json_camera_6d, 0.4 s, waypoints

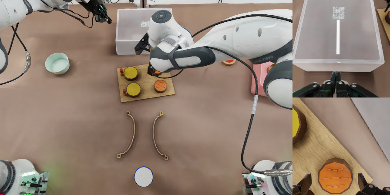R 57 -151 959, 1 37 93, 51 -80 32, 84. L -193 -395 955, 49 32 81, 2 93 -37, 0. Camera 867, 0 -37 -93
{"right": {"position": [0.057, -0.151, 0.959], "rotation": [-0.860, -0.472, 0.196, 0.511, -0.798, 0.319], "gripper": 0.084}, "left": {"position": [-0.193, -0.395, 0.955], "rotation": [0.870, -0.196, -0.452, 0.016, 0.928, -0.371], "gripper": 0.000}}

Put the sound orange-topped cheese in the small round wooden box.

{"right": {"position": [0.058, -0.147, 0.963], "rotation": [-0.859, -0.474, 0.192, 0.512, -0.798, 0.318], "gripper": 0.085}, "left": {"position": [-0.193, -0.395, 0.955], "rotation": [0.870, -0.195, -0.452, 0.015, 0.929, -0.370], "gripper": 0.000}}
